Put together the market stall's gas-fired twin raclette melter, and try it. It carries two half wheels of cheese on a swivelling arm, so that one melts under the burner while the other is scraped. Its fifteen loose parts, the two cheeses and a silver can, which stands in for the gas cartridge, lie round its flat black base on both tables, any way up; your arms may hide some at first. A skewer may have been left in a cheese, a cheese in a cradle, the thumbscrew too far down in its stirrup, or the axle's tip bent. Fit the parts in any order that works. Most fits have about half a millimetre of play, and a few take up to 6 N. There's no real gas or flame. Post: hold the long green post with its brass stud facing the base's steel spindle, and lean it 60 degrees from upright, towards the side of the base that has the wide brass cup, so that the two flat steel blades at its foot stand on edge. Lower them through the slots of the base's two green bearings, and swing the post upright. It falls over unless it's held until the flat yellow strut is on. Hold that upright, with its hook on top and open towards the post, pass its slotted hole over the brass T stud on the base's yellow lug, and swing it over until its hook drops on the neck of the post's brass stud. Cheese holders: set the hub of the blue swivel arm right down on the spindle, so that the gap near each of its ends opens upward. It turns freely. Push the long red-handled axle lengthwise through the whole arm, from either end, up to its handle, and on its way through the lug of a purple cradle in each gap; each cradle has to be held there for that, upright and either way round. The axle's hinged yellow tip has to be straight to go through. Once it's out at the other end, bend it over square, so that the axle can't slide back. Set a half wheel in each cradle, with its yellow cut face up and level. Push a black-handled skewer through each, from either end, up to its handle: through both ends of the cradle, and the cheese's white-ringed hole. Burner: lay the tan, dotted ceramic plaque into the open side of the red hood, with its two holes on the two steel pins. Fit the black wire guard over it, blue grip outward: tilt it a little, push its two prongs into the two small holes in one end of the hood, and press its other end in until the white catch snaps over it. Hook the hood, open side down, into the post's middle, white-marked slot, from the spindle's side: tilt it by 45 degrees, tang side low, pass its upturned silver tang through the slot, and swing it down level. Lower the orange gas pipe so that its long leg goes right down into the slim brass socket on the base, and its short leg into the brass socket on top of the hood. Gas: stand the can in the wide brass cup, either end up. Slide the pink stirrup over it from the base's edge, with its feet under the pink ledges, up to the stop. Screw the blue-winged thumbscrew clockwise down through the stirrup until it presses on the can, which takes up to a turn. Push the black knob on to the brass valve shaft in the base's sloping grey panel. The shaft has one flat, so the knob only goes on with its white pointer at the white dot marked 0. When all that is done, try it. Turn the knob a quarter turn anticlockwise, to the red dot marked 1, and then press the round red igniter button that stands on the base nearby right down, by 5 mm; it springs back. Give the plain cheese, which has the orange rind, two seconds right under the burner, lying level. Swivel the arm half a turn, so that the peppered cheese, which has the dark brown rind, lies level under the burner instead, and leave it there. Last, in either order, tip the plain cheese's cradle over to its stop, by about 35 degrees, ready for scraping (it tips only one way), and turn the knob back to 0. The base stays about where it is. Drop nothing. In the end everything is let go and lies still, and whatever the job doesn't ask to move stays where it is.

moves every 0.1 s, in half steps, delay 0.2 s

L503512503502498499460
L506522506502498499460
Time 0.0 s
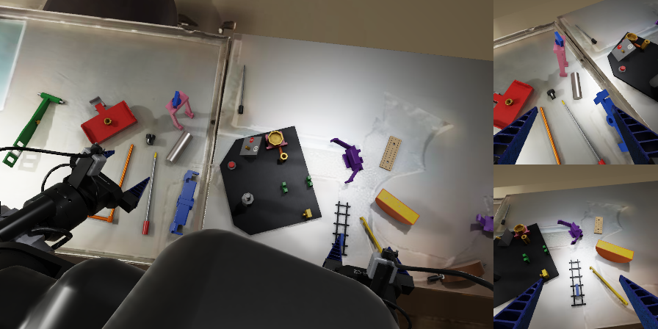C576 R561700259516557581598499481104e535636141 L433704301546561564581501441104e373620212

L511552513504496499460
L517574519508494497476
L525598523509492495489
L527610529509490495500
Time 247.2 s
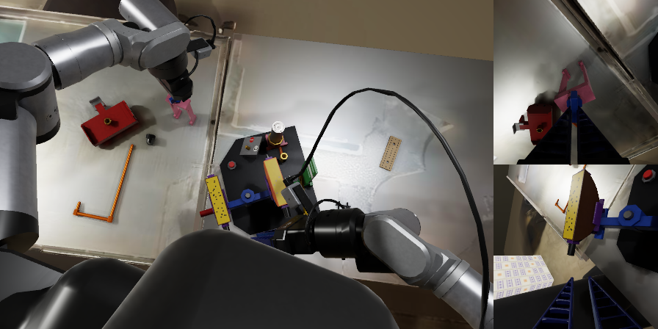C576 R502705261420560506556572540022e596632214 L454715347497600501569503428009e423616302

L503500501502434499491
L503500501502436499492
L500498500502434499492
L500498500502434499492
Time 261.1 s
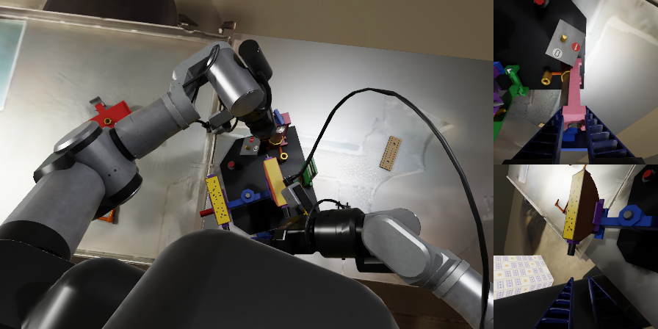C576 R502705261420560506556572540022e596632214 L512713329526596505476502597028e438646286

L504502486
L503502484
L503502484
L502502489
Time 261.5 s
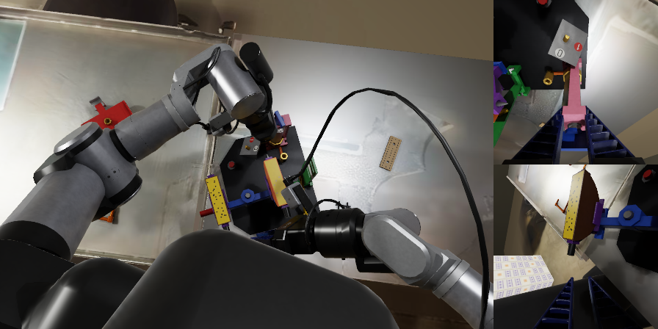C576 R502705261420560506556572540022e596632214 L512713328526596505476501597028e438646286

L501502491
L501502491
L502502493
L502502493
L502502493
L502502493
L502502493
L502502493498500501514
L502502493498500501509
L501500496498500501507
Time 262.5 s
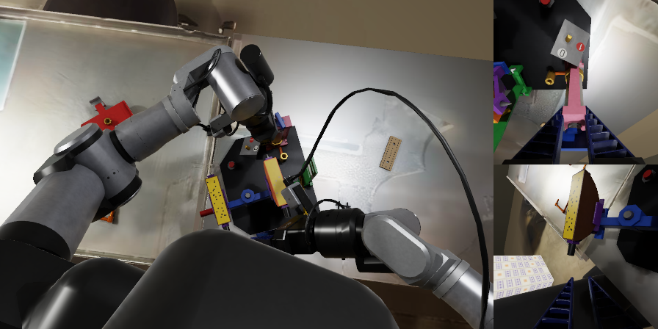C576 R502705261420560506556572540022e596632214 L513713327526596505476502597029e438647286

L497500499
hold
hold
L496488501
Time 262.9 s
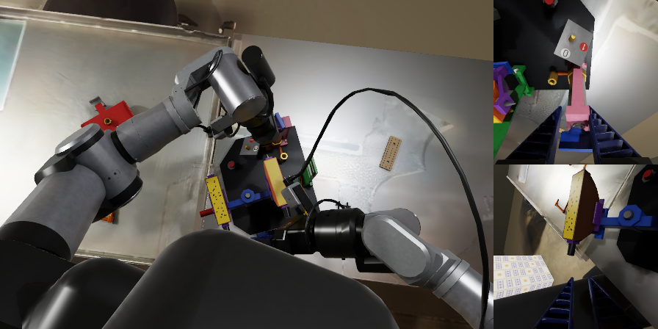C576 R502705261420560506556572540022e596632214 L513713326526597504476502597037e438647286

L492476501
L491454503
L490444501
L494454502
L497468503
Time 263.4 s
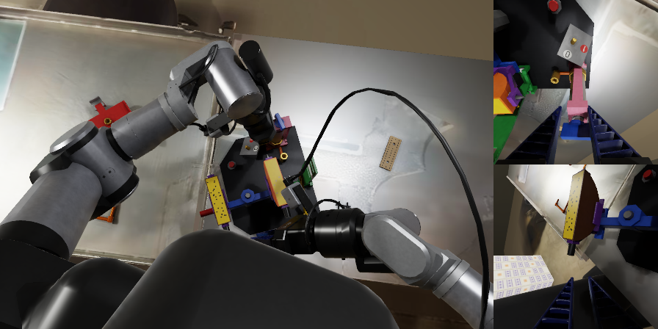C576 R502705261420560506556572540022e596632214 L511708325525597503476503597037e437646287

L499482503
L501490504
L501494502
L501496502
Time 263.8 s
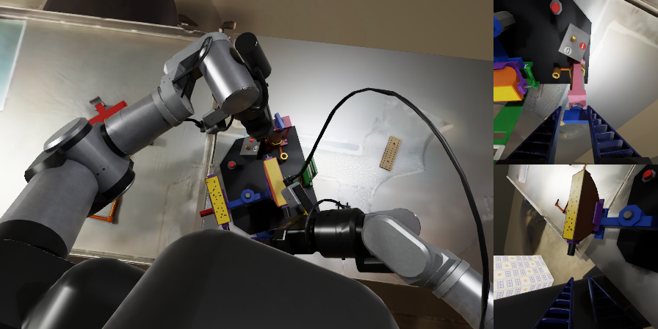C576 R502705261420560506556572540022e596632214 L510703326525597503476503597037e435645288

L501496502
L501496502
L501496502
L501496502
L501496502
L499496503
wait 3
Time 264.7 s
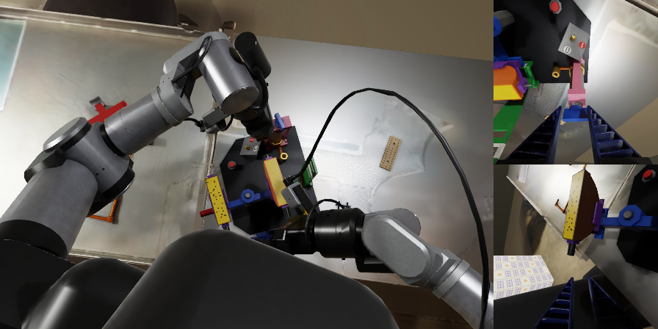C576 R502705261420560506556572540022e596632214 L510703326525597504476503597037e435645288

hold
L503490501503506501481
L503478501503510503481
L507454502504524507490
L508438504507536508500
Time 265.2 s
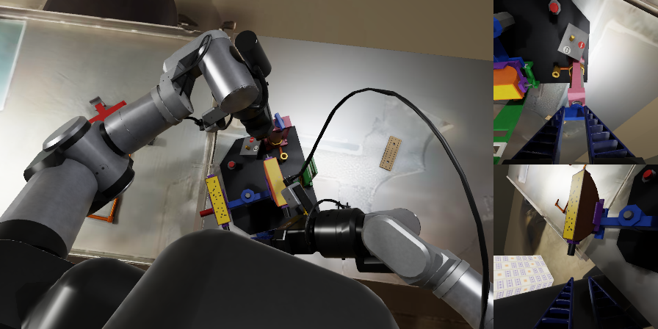C576 R502705261420560506556572540022e596632214 L510701326525597504478502598024e436643289

L510440509508546510500
L507452508509552514500e526436540
L509472507509552514500e526438533
L508490510507552514500
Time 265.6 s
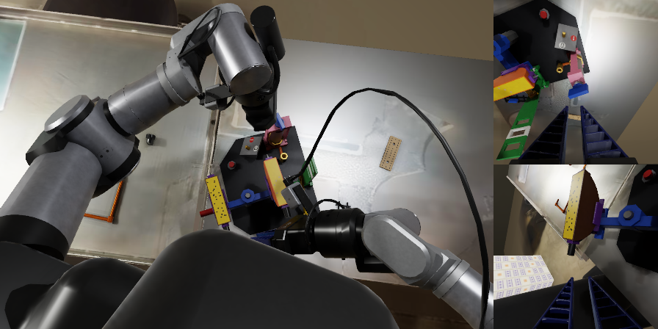C576 R502705261420560506556572540022e596632214 L512691326521598502503497600019e439637294

L507506508505552513500
L511516507505552513500
L508526506505552513500
L510528505503554514500
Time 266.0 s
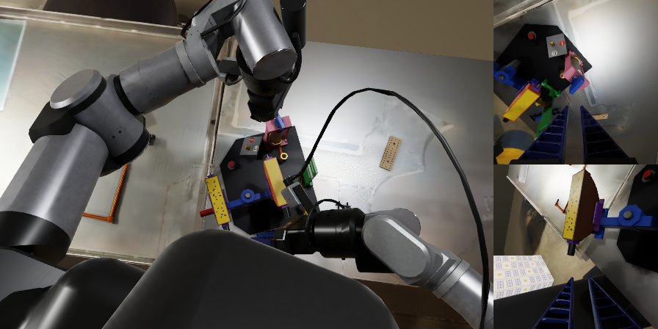C576 R502705261420560506556572540022e596632214 L514687327511599501548494587019e447626299

L508524506500548513500e548470498
L508518506501540510500e545470495
L499512511503526508500
L501508504499516504500
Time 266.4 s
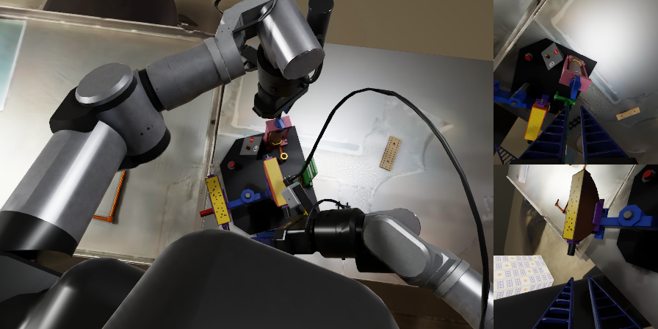C576 R502705261420560506556572540022e596632214 L517692328502600499579498562019e457621298

L499504504501506502500
L501502502
hold
hold
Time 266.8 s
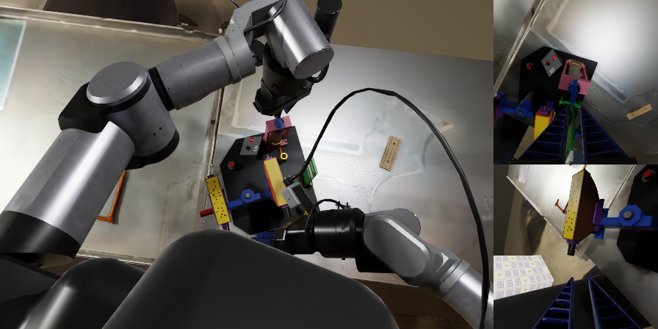C576 R502705261420560506556572540022e596632214 L517693328500600500585500553019e460619297

L501510497505508502500
L501518496512514504500
L501528491514518504500
L501532491514518504500
L499534496508510504500
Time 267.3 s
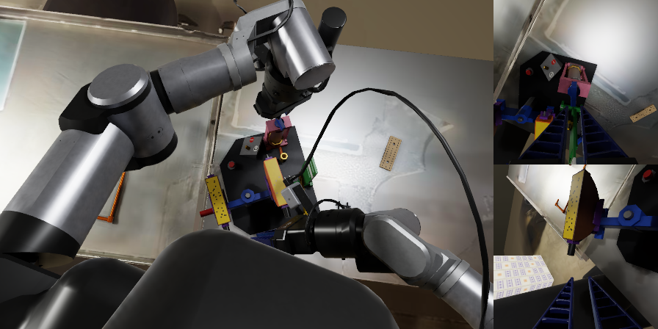C576 R502705261420560506556572540022e596632214 L517696328498600506588499548019e460621297

L500534500
L497532503
L495528504
L497516503
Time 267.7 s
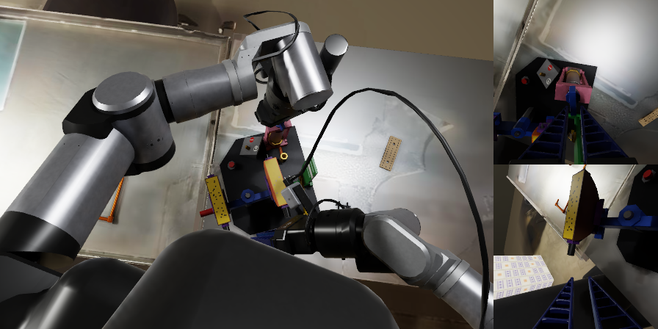C576 R502705261420560506556572540022e596632214 L518702327497599511591498542019e460624296

L496506501
hold
hold
L498502501500500500481
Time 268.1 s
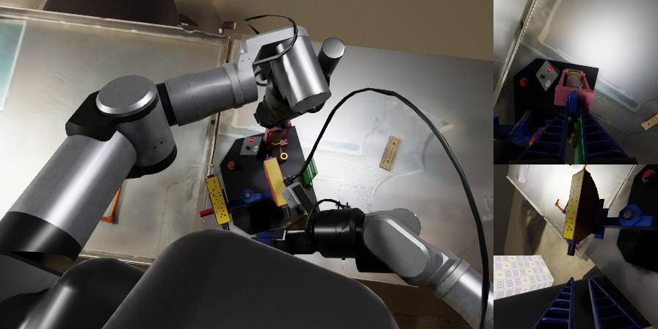C576 R502705261420560506556572540022e596632214 L517704328497599510591498542019e460625295

L498502501500500500481
L498500501502500499492
L500500500502502499492
L500500500500502500492
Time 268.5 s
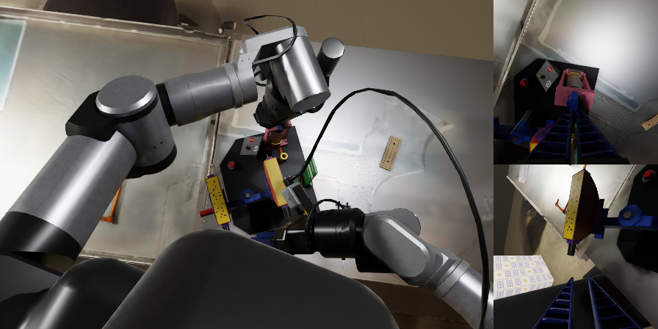C576 R502705261420560506556572540022e596632214 L517705328497599511590498543009e460625295

hold
hold
hold
hold
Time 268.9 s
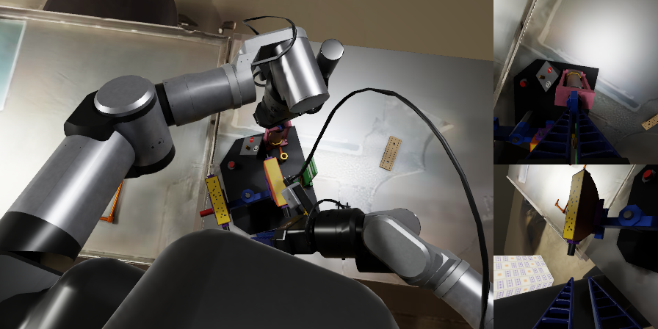C576 R502705261420560506556572540022e596632214 L517705328497599511591498542009e460625295

L501500502496500499492
L501502502491500499492
L499502503489498499492
L499502503489498498492
L499502503490498497492
L499502503493498498491
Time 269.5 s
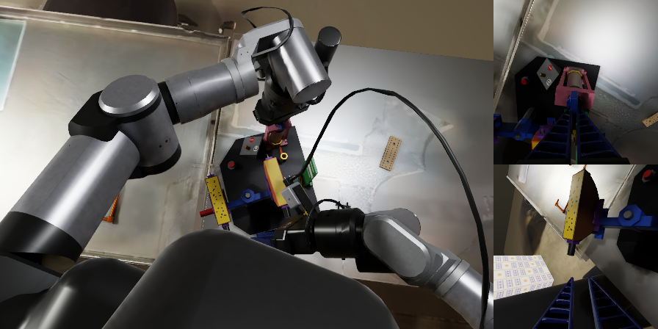C576 R502705261420560506556572540022e596632214 L517705328498600505591500541009e462624295

hold
hold
hold
hold
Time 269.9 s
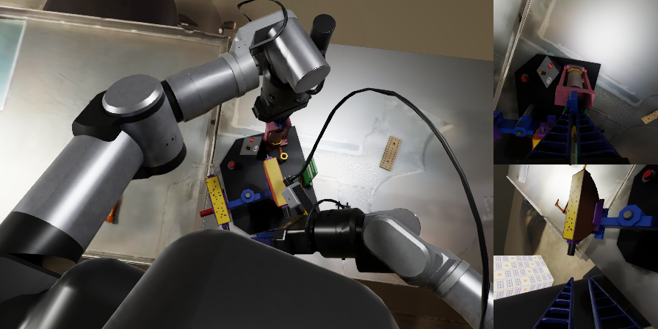C576 R502705261420560506556572540022e596632214 L517705328499600501591500542009e464623294

L500502500498522501491
L500502500498546501491
L498502501500550500492
L498502501500550500492
L498502501500550500492
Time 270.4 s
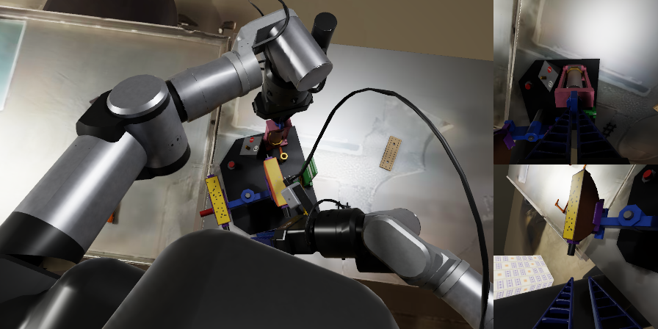C576 R502705261420560506556572540022e596632214 L517705328499600500598501520009e465622294

L500502500500550500492
L500502500500550500492
L500502500500550500492
L500502500500550500492
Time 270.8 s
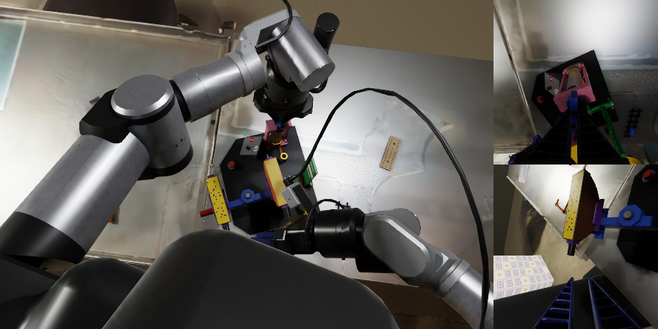C576 R502705261420560506556572540022e596632214 L517705328500600500599500485009e467621294

L500502500500550500492
L500502500500552500492
L500502500500552500492
L500502500500550500492
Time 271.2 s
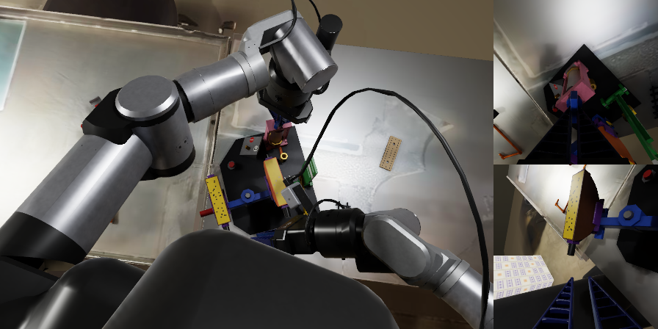C576 R502705261420560506556572540022e596632214 L517705328500600500583500444009e468620293

L500502500500550500492
L502502499500550500492
L502502499500550500492
L502502499500552500492
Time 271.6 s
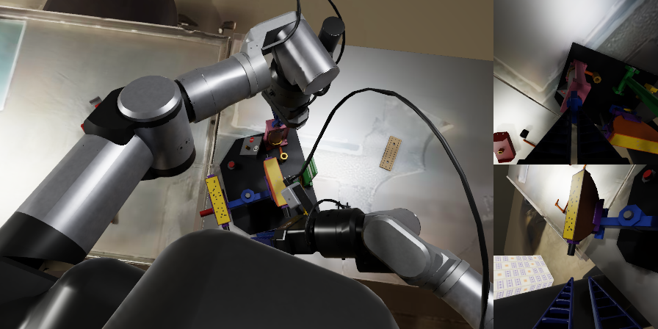C576 R502705261420560506556572540022e596632214 L517705328500600500555500416009e469620293

L502502499502552499492
L501500497502552499492
L501502497500554500492
L501504497500552500492
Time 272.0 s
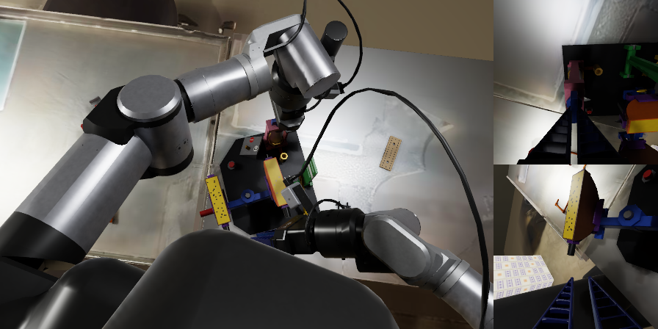C576 R502705261420560506556572540022e596632214 L517705328499600500524500403009e468620293

L501504497500550500492
L501504497498552501492
L501504497498554501491
L500500500500500500491
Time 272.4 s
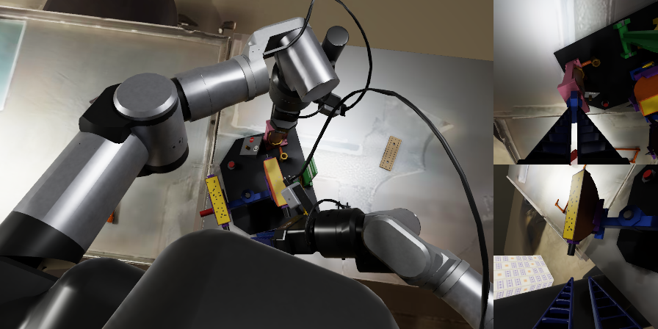C576 R502705261420560506556572540022e596632214 L517705328499600500479500402009e467620294

L500500500500500500491
L500500500500516500491
hold
hold
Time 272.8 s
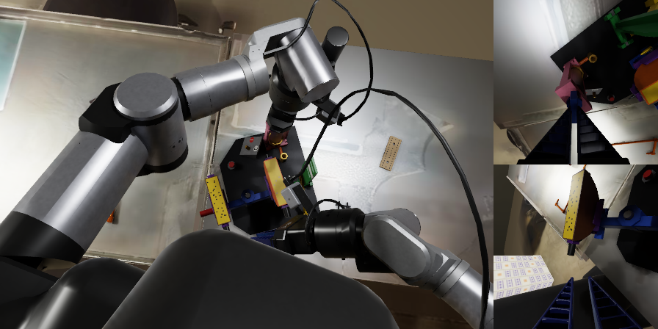C576 R502705261420560506556572540022e596632214 L516705328499600500465500406009e467620294

hold
hold
L500500500500524500492
L500504500498546501492
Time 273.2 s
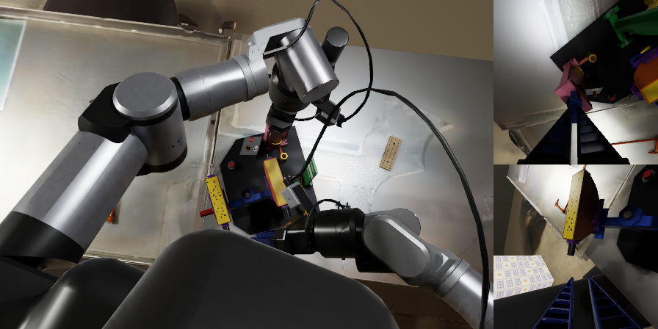C576 R502705261420560506556572540022e596632214 L516705328499600500464500407009e466620294

L500500500500500500491
L500500500500500500491
L500500500498518501491
hold
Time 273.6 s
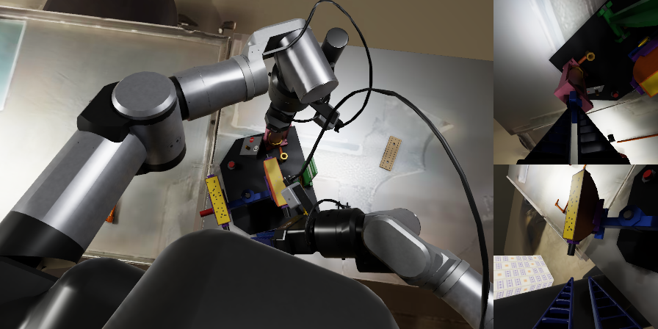C576 R502705261420560506556572540022e596632214 L516705328499600500452499412010e466620294

hold
hold
hold
L500500500500490500491
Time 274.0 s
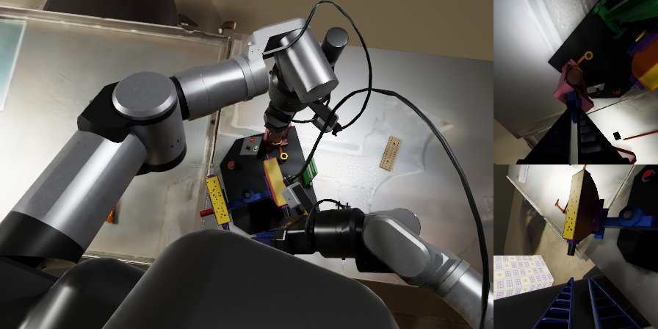C576 R502705261420560506556572540022e596632214 L516705328499600499448499415010e466620294

L500500500502478499491
L500500500502468499491
L500500500500466500491
L500500500500464500491
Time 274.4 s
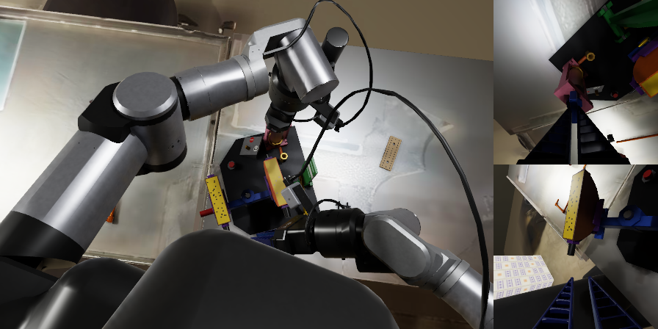C576 R502705261420560506556572540022e596632214 L516705328499600500458499409009e466620294

L500500500500460500491
L500500500500462500491
L500500500500462500491
L499500498500462500491
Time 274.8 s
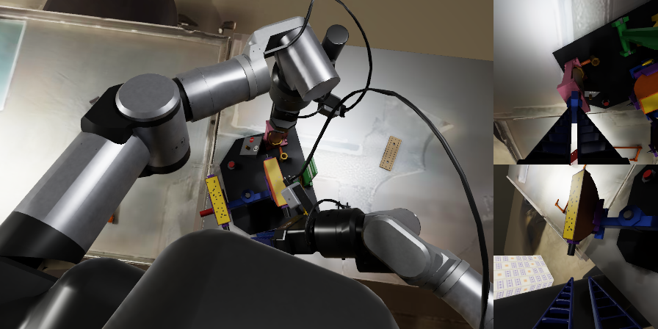C576 R502705261420560506556572540022e596632214 L517705328499600500485500401009e468620294

L501500497500462500491
L501498497500462500491
L499498496500462500491
L501498496500462500491
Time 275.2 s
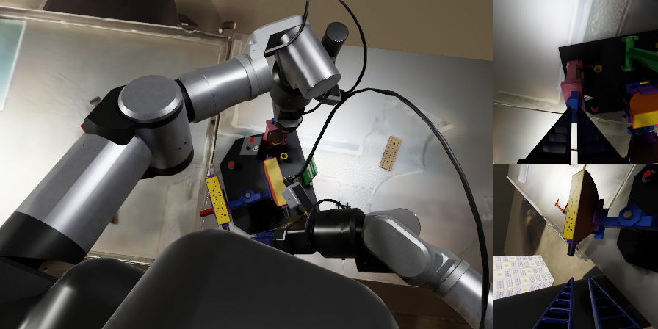C576 R502705261420560506556572540022e596632214 L517705328499600500514500401009e468620293

L501498497499464498491
L501500497499464498491
L501500497500462500491
L502500495500462500492
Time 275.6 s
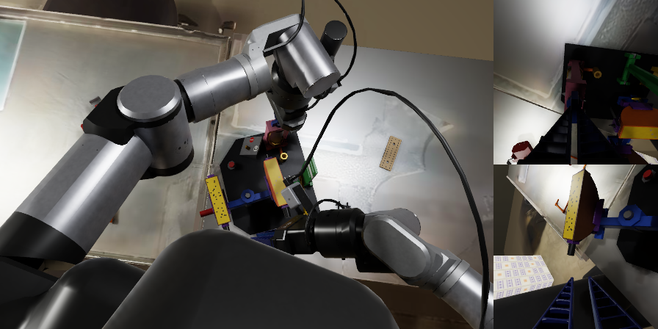C576 R502705261420560506556572540022e596632214 L517705327499600500541500409009e468620293

L501500497500462500491
L501500497500464500491
L501500497500462500492
L501500497500462500492
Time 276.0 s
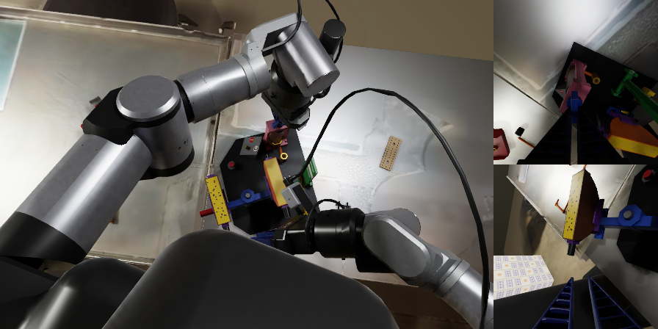C576 R502705261420560506556572540022e596632214 L517705327499600500566501425009e468620293

L499500498500464500491
L499500498497464499492
L499500498497464499492
L500500500500470500492
